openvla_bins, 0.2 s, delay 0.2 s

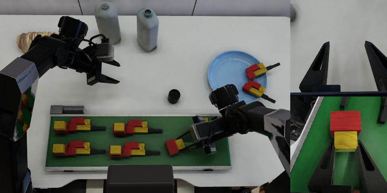R 108 137 821, -80 42 43, -29 -90 32, 28. L -90 -72 859, 75 23 62, 1 94 -35, 53. Camera 865, 2 -35 -94

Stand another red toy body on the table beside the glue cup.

128 122 116 131 131 125 0 128 128 128 128 128 128 143
